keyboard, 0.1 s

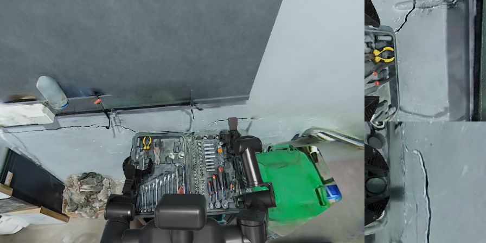R 266 1216 757, -5 73 69, 100 0 7, 39. L -249 1134 548, 12 29 95, 99 1 -13, 105. Camera 1469, -1 82 57, 100 1 0

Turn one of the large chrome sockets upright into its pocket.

R> d1 f3 w2 x1
